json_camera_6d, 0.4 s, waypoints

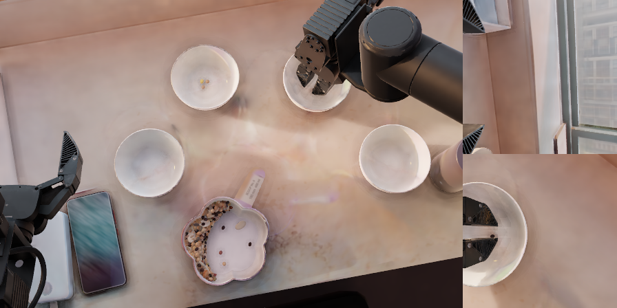R 150 -123 1020, 0 22 97, 77 63 -15, 17. L -286 -40 815, -3 -86 51, 100 -2 2, 108. Camera 998, 0 -22 -98
{"right": {"position": [0.150, -0.123, 1.020], "rotation": [0.643, -0.747, 0.169, 0.766, 0.626, -0.146], "gripper": 0.017}, "left": {"position": [-0.286, -0.040, 0.815], "rotation": [0.006, -0.515, -0.857, 1.000, -0.021, 0.020], "gripper": 0.108}}

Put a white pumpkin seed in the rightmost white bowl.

{"right": {"position": [0.143, -0.120, 0.970], "rotation": [0.641, -0.749, 0.170, 0.768, 0.623, -0.149], "gripper": 0.018}, "left": {"position": [-0.286, -0.040, 0.815], "rotation": [0.007, -0.516, -0.857, 1.000, -0.021, 0.021], "gripper": 0.108}}
